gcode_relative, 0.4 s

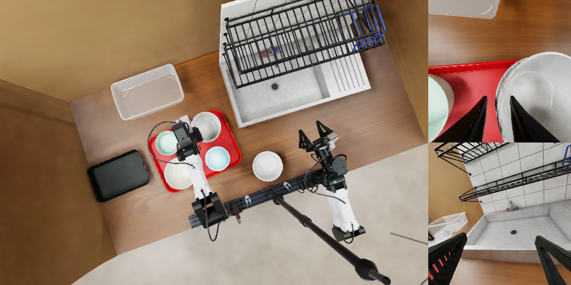R 242 -231 204, 99 12 1, 11 -95 -30, 95. L 412 253 89, 42 -15 -89, -2 -99 16, 32. Camera 267 185 1306, 5 -1 -100, -34 -94 -1

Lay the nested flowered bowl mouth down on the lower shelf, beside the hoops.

T1 G91 G1 X30.9 Y42.3 Z12.3 A-3.2 B18.6 C3.4 S33.6
T2 G91 G1 X0.6 Y-0.3 Z-0.3 A0.0 B0.0 C-0.1 S0.0
